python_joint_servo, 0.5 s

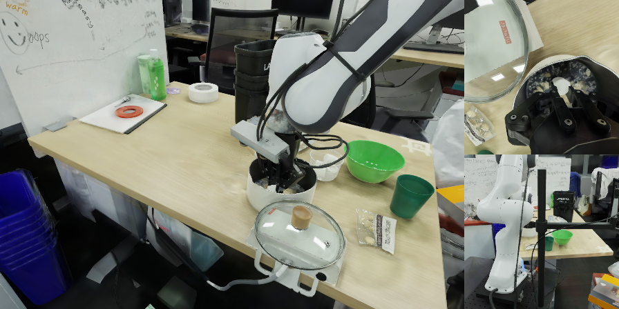R joints 4 33 6 -116 -2 148 103, 578 110 41, -3 3 -100, 100 -4 -3, 22. Camera 255 516 465, 65 -53 -54, -62 -79 4
arm.servo_j([0.075, 0.582, 0.104, -2.031, -0.039, 2.581, 1.790])
arm.gripper.move(0.022)

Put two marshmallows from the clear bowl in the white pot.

arm.servo_j([0.115, 0.616, 0.067, -2.018, -0.075, 2.627, 1.836])
arm.gripper.move(0.043)
